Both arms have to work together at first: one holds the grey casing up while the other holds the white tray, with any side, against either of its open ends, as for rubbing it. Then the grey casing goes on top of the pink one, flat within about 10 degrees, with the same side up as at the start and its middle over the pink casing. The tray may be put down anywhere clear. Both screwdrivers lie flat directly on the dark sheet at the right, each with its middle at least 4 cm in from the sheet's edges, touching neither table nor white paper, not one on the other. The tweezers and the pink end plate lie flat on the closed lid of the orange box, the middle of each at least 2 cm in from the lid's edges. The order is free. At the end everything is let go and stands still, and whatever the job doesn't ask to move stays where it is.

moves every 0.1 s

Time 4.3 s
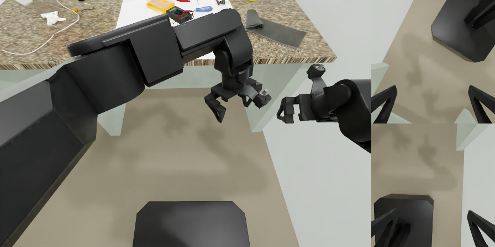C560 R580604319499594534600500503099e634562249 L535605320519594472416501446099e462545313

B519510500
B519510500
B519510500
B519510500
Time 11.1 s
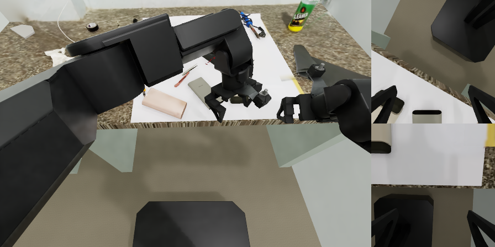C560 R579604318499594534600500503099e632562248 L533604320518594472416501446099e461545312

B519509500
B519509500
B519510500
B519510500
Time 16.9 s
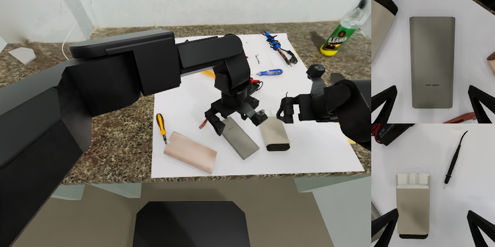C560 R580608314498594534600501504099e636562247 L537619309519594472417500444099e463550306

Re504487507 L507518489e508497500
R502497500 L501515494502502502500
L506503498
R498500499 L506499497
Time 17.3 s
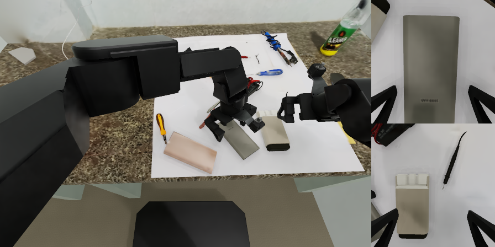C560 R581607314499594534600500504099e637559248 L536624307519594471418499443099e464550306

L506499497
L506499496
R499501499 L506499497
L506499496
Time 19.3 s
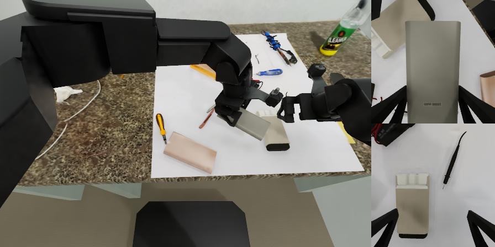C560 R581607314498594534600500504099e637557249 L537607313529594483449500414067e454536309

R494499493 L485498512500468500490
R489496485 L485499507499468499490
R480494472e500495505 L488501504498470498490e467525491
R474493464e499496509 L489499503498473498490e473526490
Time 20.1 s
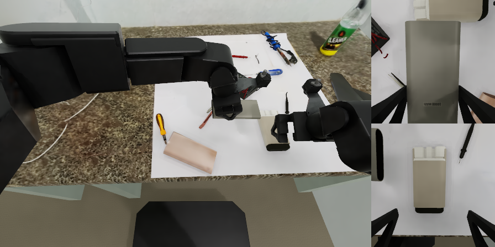C560 R571606300499594534600499504099e636558252 L533607318533594500501500400067e441544306

R494511502 L496499501
R499509499e499500503 L496499501
R498503500 L496500500
R499503500
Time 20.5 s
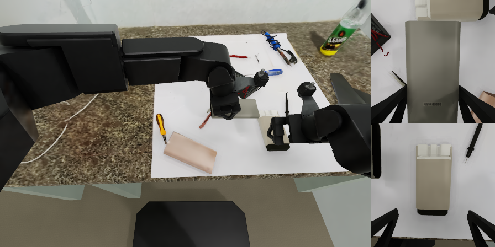C560 R571609300498594533600500505099e635559253 L531607318534594500502500400067e440544306

hold
hold
hold
hold
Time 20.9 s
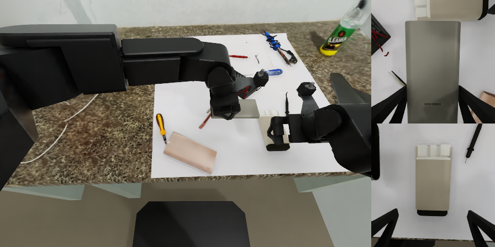C560 R571609300498594533600500505099e635558253 L531607318534594500502500400067e439544306

hold
hold
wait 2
R499511504
R498522509
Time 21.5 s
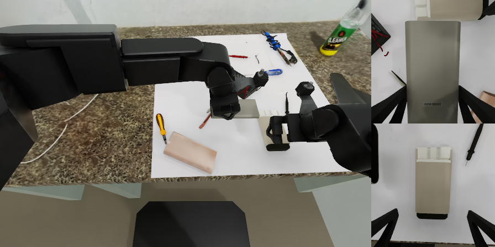C560 R570611302498594534600500506099e635559253 L531607318534594500502500400067e439544306

R499532511
R500536509
R503530507
R503523505
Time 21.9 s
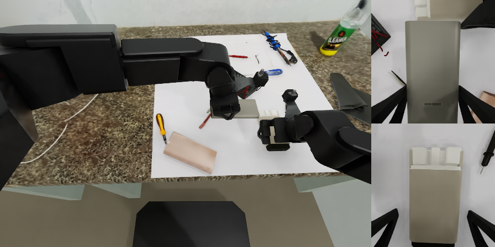C560 R570621305498594534600500506099e632565253 L531607318534594500502500400067e439544306

R502512502
R501505500
hold
hold
hold
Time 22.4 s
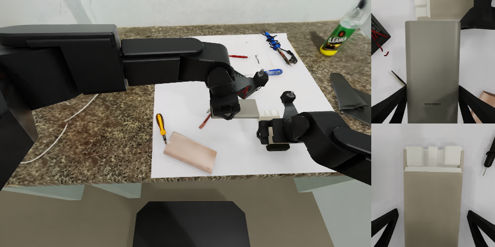C560 R570624306499594533600500505099e631566253 L531607318534594500502500400067e439544306

hold
R499501499500501500460
R499500499500501500460
R499500500500500500469
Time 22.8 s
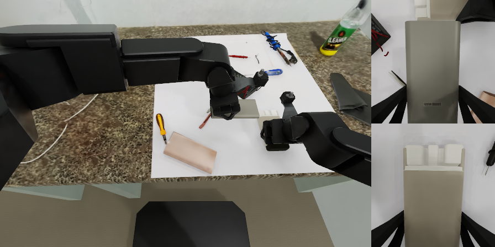C560 R570624306498594533600500504070e631566252 L531607318534594500502500400067e439544306

R501500499500500500485
R501499500500500500485
R501499500500500500485
R501488500
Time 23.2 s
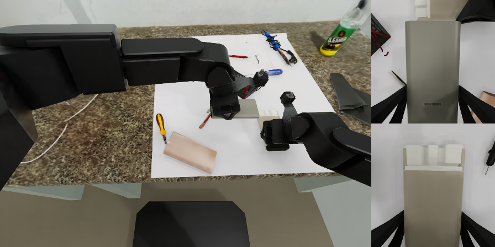C560 R570624306498594533600500504070e631566253 L531607318534594500502500400067e439544306

R501477500
R500463501
R502451505504499499490
R502459508504499499490 L510499499500499500490
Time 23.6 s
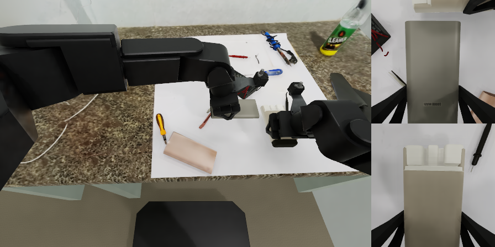C560 R570613306498595531600501503070e632562255 L531607319534594501503500400067e440544306

R500473506503498500490 L519500498500497500490
R501488503 L521500497
R502493501 L522499495
R503494501 L516499500
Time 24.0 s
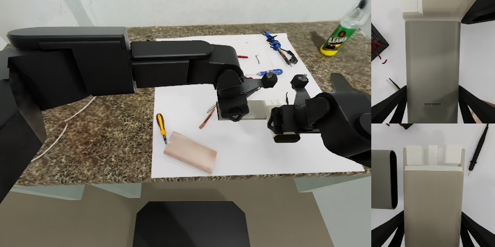C560 R569610307498595532600501504070e633560257 L537607317535594501504499400067e444545306

R503494501e503488505 L514500503
R503494501e503487506 L515500502
R503493502 L516499501
R501496501 L511499501
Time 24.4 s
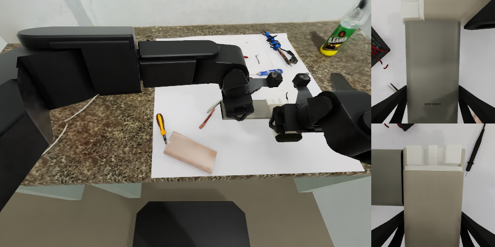C560 R570609307498595533600500504070e633557258 L539607318535594501504500400067e446545307

L508499501
L507499501
L507499501
L507499500
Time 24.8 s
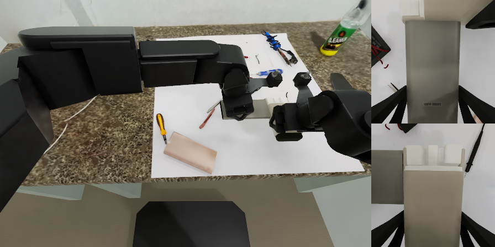C560 R570608307499594534600500504070e634557258 L539607318534594501505500400067e447546307

L507499500
L506498499
R498501499 L505498500
R498501499 L504498499
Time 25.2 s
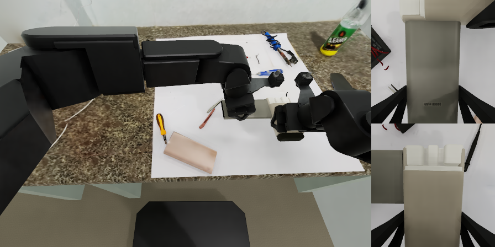C560 R571608307499594534600500503070e634556258 L540607318534594501505500400067e448546307

R498500499 L503498500
R497501499 L502498499
R497500499 L502498499
R497500499 L502499499
R498500500 L502499499
R498500500 L502499499
R498500500 L502498499
R498500499 L502499499
R498500499 L502499499
R498500499 L502499499
R498500497 L502499499
R498500494 L502498499
R498500492 L502498499
R498499491 L501498500
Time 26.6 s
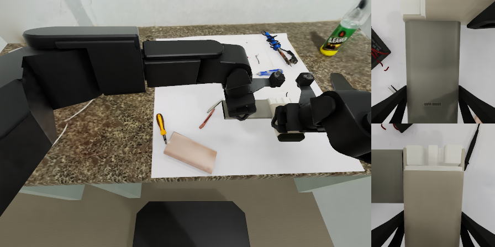C560 R571608307500594534600500502070e634556257 L541607318534594501504500400067e448546307

R497499495 L501499500
R496500499
R496500502
R497500504
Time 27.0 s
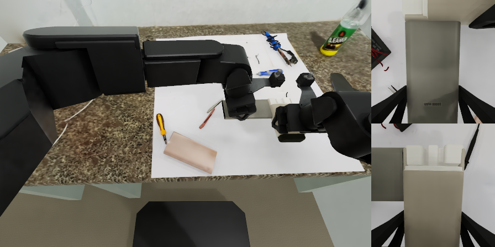C560 R571608306499594533600500503070e634556257 L541607318534594501505500400067e448546307

R497501503e498497506 L490499499
R497500503e498496507 L480498498
R497509501 L471490495500502500490
R499520500 L467482491500504501490
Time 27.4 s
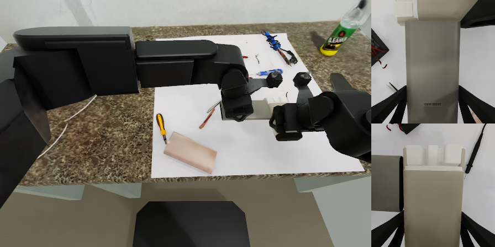C560 R569609307497594535600501506070e634556258 L537606316535593500503499400067e443545306

R502531499 L454484482501509502490
R507538499498503499490 L447486471502516501490
R507531500499504499490 L440495466501517501490
R507523501499504499490 L439501467501516502490e446497482
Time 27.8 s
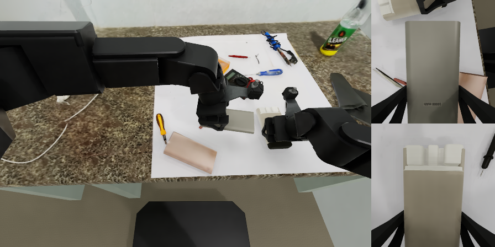C560 R569620306497594534600501506070e632561256 L521601304536593493481500402067e428542303

R506515503499503499490 L439508464501517503490e449501479
R506513503499503499490 L442512462500516502490
R506509503 L455524469498511502490
R506506501 L466532479498507503490
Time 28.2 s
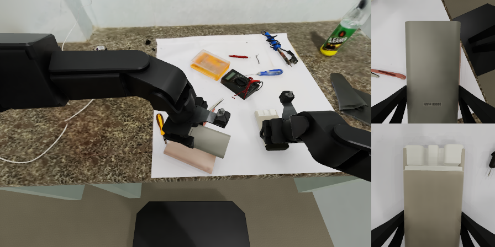C560 R569624306497594533600501506070e632563256 L506605293534593488461503408067e415543297

R506503502 L479534487498502503490
R505502502 L483532495498498504490
R505502502500502499516 L484523500498497504490
R505502502500502499516 L485518503499497504490
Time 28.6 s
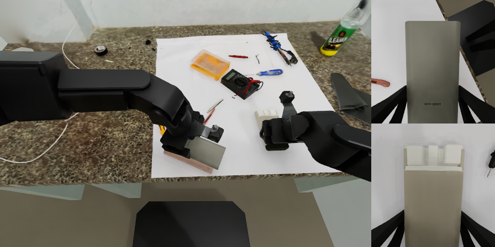C560 R569624306497594533600501505077e632563256 L505613291534593487459502409067e414548295

R504502501500502499514 L486513502500498503490
R503502500 L486513500499499503490
R501490496 L486514499499499503490
R501477492 L486514501499498504490
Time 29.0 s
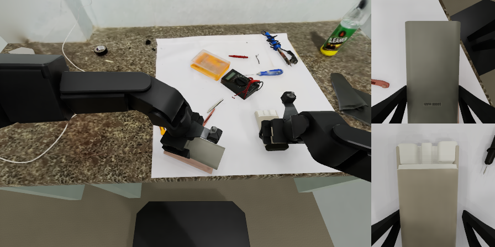C560 R570624305499595531600500503085e632562256 L505615291534593487459503409067e415549295

R500461488 L487512500498498504490
R502449487503498500500 L487509500499498503490
R491450490503497499500e503480513 L487508500499498503525e492504494
R476457491502496499500e490486531 L487507498499498503525
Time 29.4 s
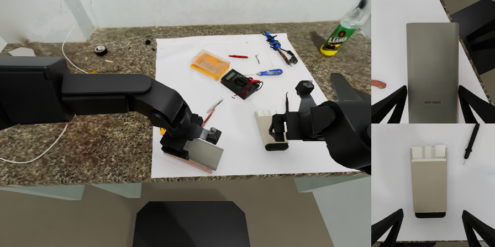C560 R571609301501595532600498502085e634557257 L504616291534593486459502409071e415550295

R449475499499493502467 L485496501499498503520
R434486506499491502467 L483483505
R430494510498491501480 L482468507
R435497511498492499500 L482456508503500499500
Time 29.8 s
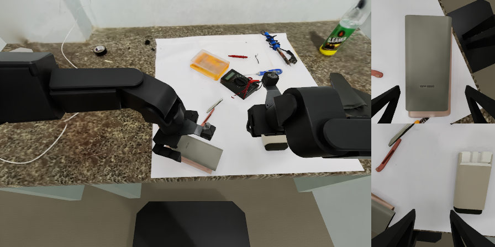C560 R545602301495596528599502511050e614557283 L499611291531594484461497408090e410547293

R439512514500494498500e436502548 L475479491504501499500
R464511509500496498500 L480495488
R490508501 L489500485
R508498500499501497500 L497495492
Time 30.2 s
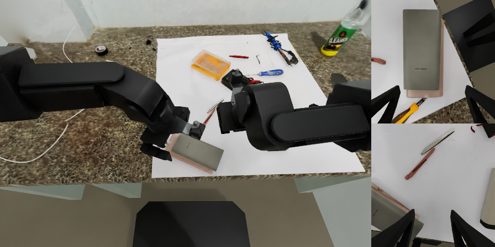C560 R530605304494596528599502516051e599558294 L494608289532594487461501408090e405543290

R508493500 L497492495
R507487500e504483499 L497486496
R482496505500499499500 L485493482
R482494506e480492507 L485492481
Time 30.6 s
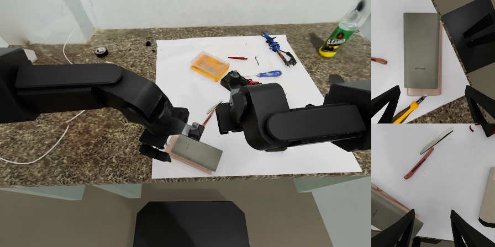C560 R528606304494596527599501517051e597558295 L493607288533594488461502408090e403543290

R486493502 L487493483
R502486501e499483501 L495488491
R479492504499499498500e476487509 L483492478
R479492505e477487509 L483492479
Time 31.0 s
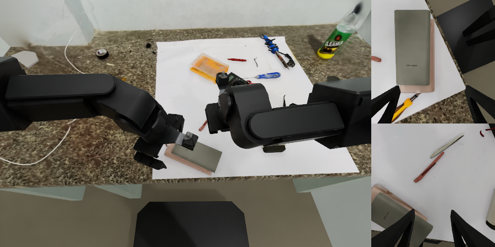C560 R524607308495596526599501517051e593558298 L492609286532594489460503408090e402543289

R485487503e484485508 L486488478496500502500
R477485504498498499500e477482513 L483485473
R456487508498496498500e455481520 L474487461e471499468
R436486513499494499500 L465492448e463503458
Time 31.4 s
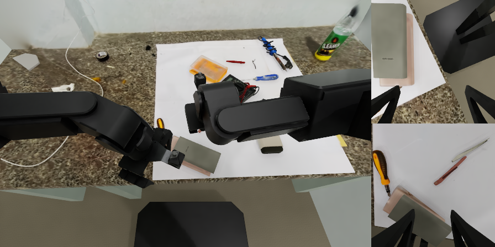C560 R508604310494597522598501521051e577555304 L482607277530594487460500408090e393542284

R435489515500494499500 L476495456
R440496515499496498500 L483495470
R448502515498498498500e450492506 L491496484
R454505516499499499500e457494502 L495497490
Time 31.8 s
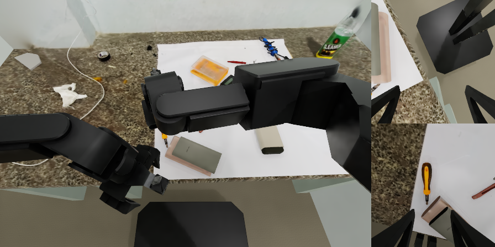C560 R486604312494598518596501529051e556553308 L477606268531594486459500409090e387543276

R476511518 L497498496
R492519513 L497498496
R503517506 L497498496
R505510501e502501499 L497498496
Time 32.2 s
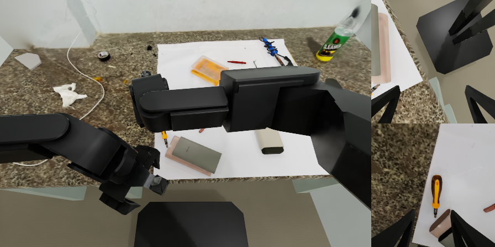C560 R479610315494598518596501529051e550556306 L477606268531594486459500409090e386543276

R504500503e502493503 L497499497
R504496505 L498500498
R504497505
R505499503
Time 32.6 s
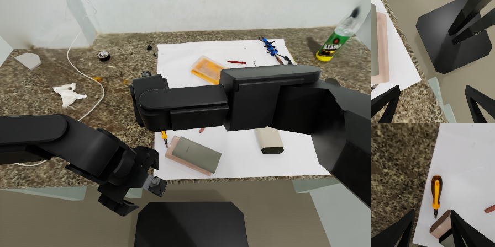C560 R479609316494598518596501528051e550556307 L476606267531594485459499409090e386543276

R504499503
R502498502
R502499502
R502500501
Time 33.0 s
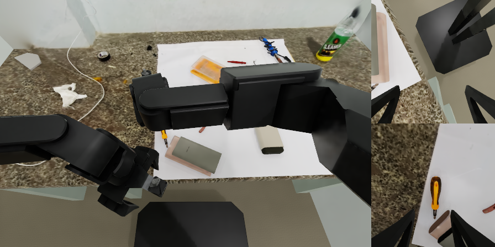C560 R479609317494598519596500528051e550555307 L476606267531594486459499409090e386543276

R502501500
R502500500
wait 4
R500508502
R500516504
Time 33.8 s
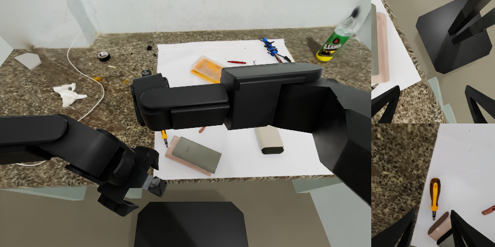C560 R479610318494598521596500530051e550556306 L476606267531594486459499409090e386543276

R501528505
R502537505
R502536506498503499500
R501531507
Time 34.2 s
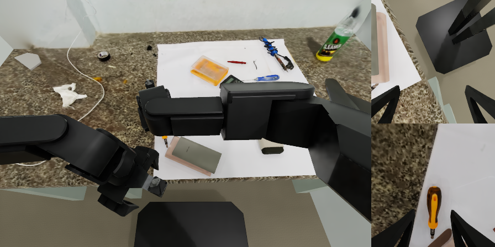C560 R479622320494598520595499530051e550563303 L476606267531594486459499409090e386543276

R500522506
R498516502
R497509499
R497504498
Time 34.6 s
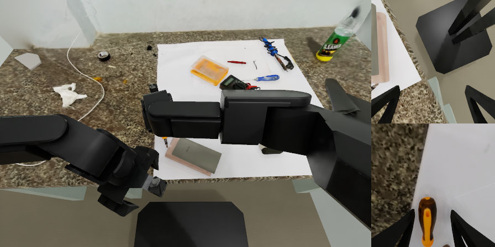C560 R480627322496598520596498528051e551567301 L476606267531594486459499409090e386543276

R496501498
R496500498
R495500498
R495500498
R496501498
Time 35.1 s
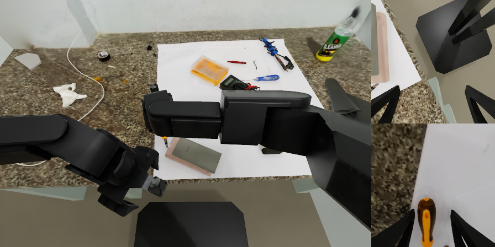C560 R480627322496598520596499528051e551567301 L476606267531594486459499409090e386543276

R495500497
R496499498500499501460
R497499499500499501460
R500499500501500500471
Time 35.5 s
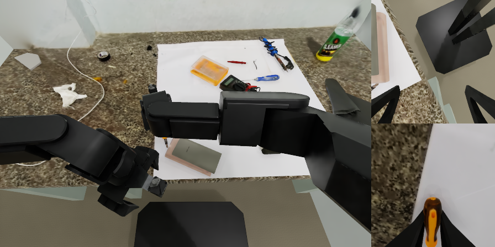C560 R479628321495598519596500528021e550567300 L476606267531594486459499409090e386543276

R500499500501500500489
R500499499500499500489
R500499500500499500489
R497490502
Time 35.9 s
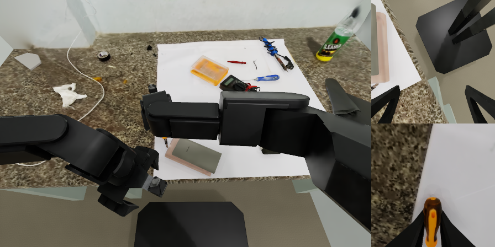C560 R479628321495598519596500528021e550567301 L476606267531594486459499409090e386543276

R494481504
R491467505
R491454506
R493457504502498501490
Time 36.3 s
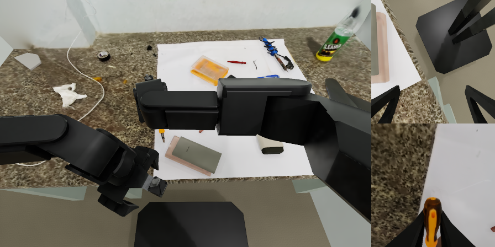C560 R478617322495598519596499527021e548561304 L476606267531594486459499409090e386543276

R495466501
R497483498
R497492498e498487505
R498497498e498491504
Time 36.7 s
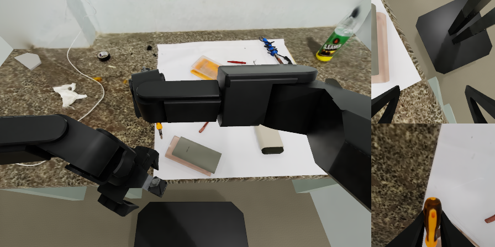C560 R477612322495598518596500527021e548556306 L476606267531594486459499409090e386543276

R499494502
R498494502
R498495501
R499495501
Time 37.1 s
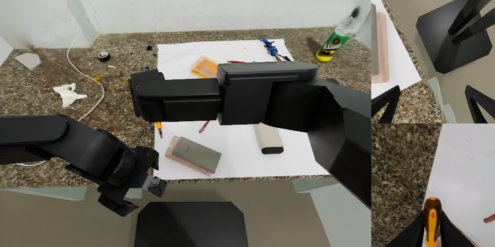C560 R477611322495598519596500528021e548554307 L476606267531594486459499409090e386543276

R499497501
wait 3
B505497499
B508494500
B512491500
B515488500
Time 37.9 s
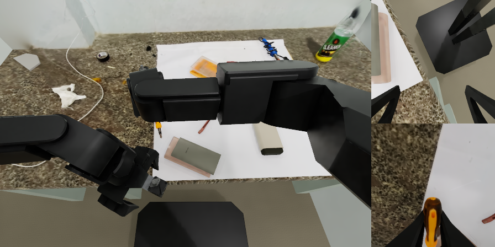C560 R476616321495598519596500529021e547559306 L476612266531594486459499409090e385549275

B516487500
B516486499
B516486500
B515486500
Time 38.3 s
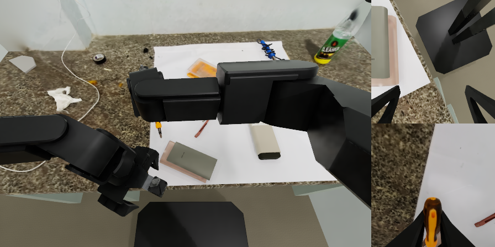C560 R477610321495598519596500528021e548553306 L476606266531594485459499409090e386543275

B515487500
B515487500
B516487500
B516487500
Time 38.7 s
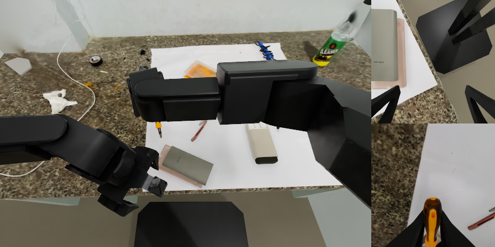C560 R478610322494598519595500530021e549554308 L478606267531594486461499408090e388543274

B516486500
B516486500
B516486500
B515486500
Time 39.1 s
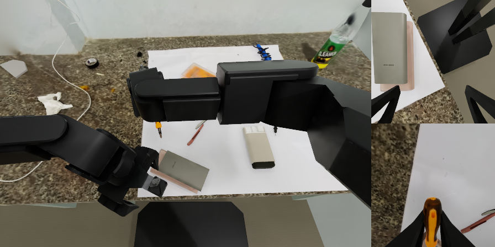C561 R476610322495598519596500529021e547554307 L476606267531594486459499409090e386543276

B515486500
B515486500
B515487500
B516487500
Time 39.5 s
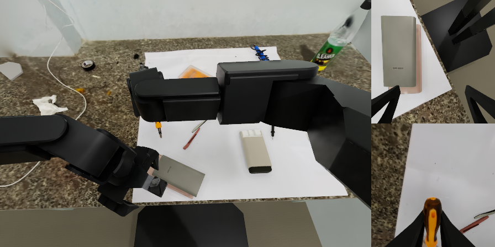C560 R475614322495598519596500528021e546558306 L475610266531594486459499409090e384547275

B516487500
B512490500
B509493500
B505496500
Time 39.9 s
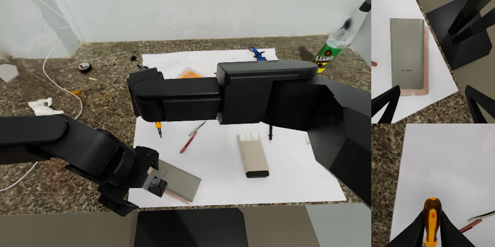C561 R477612322494598519595500530021e548556308 L478608267531594486461499408090e387545274

hold
hold
hold
R513499499500498500490 L506499509500489499460
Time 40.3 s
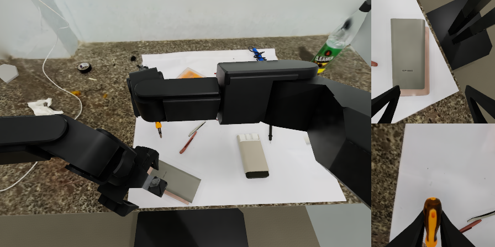C561 R477612322494598519595500530021e550555308 L478608268532594488464500407084e387545274

R525498498500497500490 L512499518500477499460
R547498498501494500490 L516498521500471499460
R561498499501492500490 L520497521500471498477
R568497497500491500490 L525495520500470496493
